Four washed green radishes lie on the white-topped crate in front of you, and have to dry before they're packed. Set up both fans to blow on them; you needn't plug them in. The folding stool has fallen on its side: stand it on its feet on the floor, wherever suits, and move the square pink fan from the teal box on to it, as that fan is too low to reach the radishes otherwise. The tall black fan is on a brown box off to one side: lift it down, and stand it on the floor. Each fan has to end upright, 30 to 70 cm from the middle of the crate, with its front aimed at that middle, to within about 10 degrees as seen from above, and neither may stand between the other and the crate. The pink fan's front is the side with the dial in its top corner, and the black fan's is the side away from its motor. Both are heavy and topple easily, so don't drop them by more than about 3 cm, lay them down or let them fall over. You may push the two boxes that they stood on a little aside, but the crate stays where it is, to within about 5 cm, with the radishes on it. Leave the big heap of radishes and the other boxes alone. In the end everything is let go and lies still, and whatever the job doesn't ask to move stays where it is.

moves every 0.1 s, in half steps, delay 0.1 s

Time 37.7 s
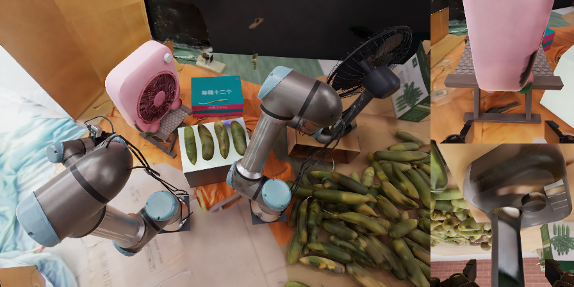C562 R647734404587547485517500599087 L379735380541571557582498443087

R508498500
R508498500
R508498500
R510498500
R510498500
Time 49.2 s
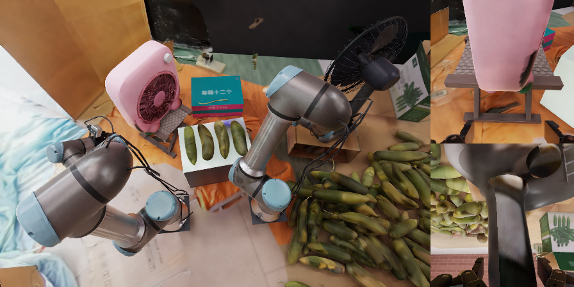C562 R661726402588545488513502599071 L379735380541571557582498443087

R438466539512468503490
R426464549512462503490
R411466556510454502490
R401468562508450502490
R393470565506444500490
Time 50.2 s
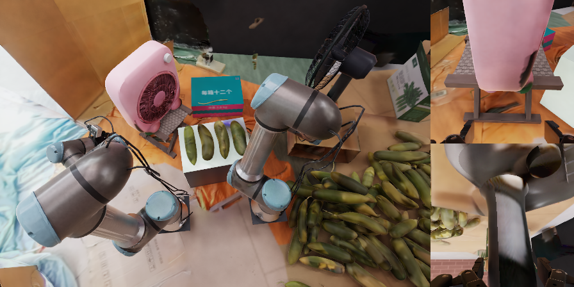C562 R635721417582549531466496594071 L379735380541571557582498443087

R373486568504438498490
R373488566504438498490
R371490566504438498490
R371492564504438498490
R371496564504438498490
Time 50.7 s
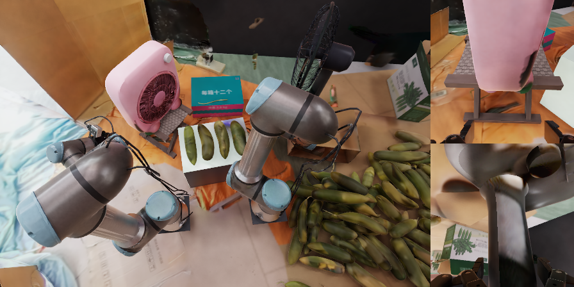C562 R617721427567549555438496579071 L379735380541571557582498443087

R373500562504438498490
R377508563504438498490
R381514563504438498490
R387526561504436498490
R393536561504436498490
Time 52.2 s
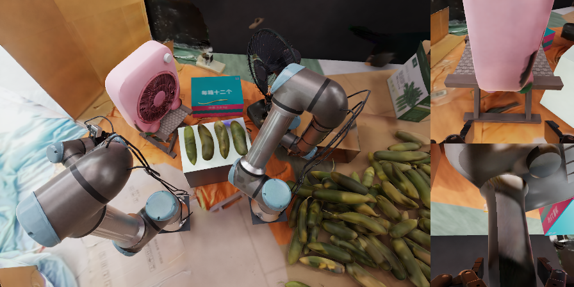C562 R579748453496548587400495498071 L379735380541571557582498443087

R495598528502472500490
R497588522504478500490
R499578516504484498490
R500568510504490498490
R500556508502494498490
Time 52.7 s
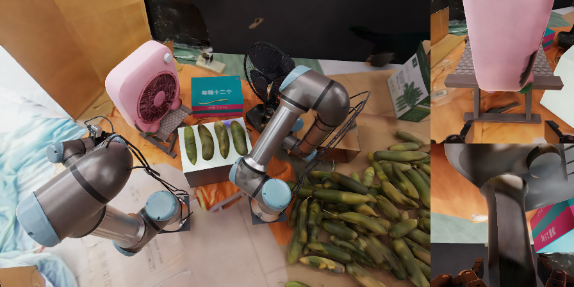C562 R578765458482548586402494482071 L379735380541571557582498443087

R500546504
R500534504
R498526502
R498516502
R498510502
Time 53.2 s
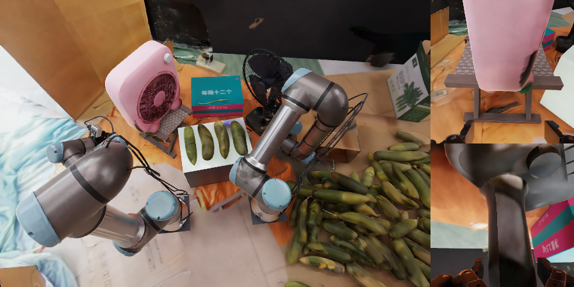C562 R578773459480548585402495480071 L379735380541571557582498443087

R498504502
hold
hold
hold
hold
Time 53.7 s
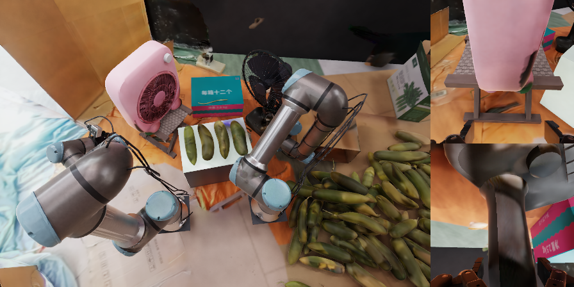C562 R578774459480547586402496480071 L379735380541571557582498443087

hold
R500502500500500500517
R500504500500500500517
R500504494500500500517
R502504490500500502517
R507502470500502500514
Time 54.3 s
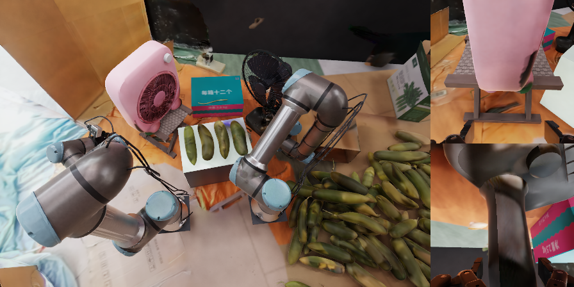C562 R578774459480547586402495480080 L379735380541571557582498443087

R510500452
R515500431500506500500
R520500413500508500500
R518500417500508500500
R515498427500508500500
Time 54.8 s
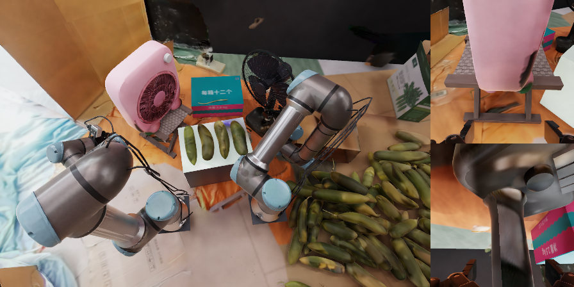C562 R580774451482547586402495482087 L379735380541571557582498443087

R510498448
R505498468
R503500482
R500500492
R500500496
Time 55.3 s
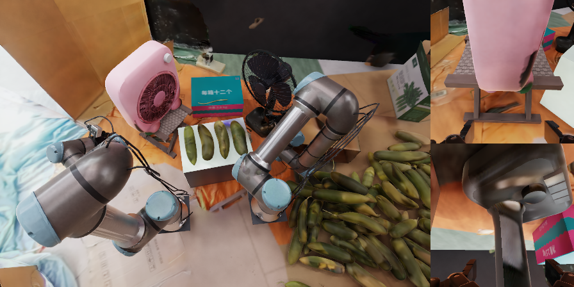C562 R581774444485547587401495485087 L379735380541571557582498443087

hold
hold
hold
hold
hold
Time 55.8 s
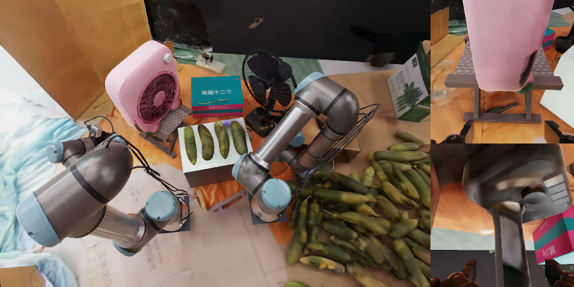C562 R582774443485547587401495485087 L379735380541571557582498443087

hold
hold
hold
hold
hold
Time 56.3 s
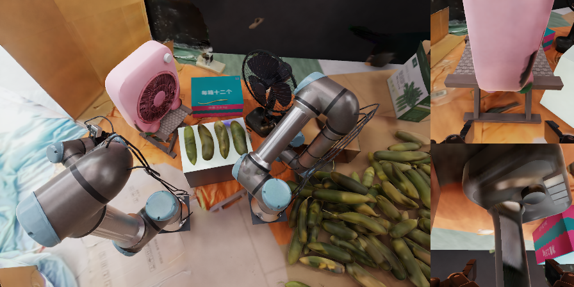C562 R581774443485547587401495485087 L379735380541571557582498443087

hold
hold
hold
hold
hold
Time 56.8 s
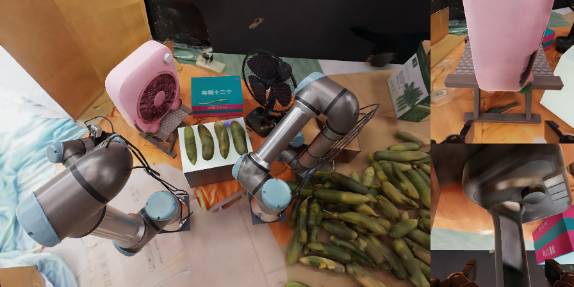C562 R581774443485547587401495485087 L379735380541571557582498443087

done
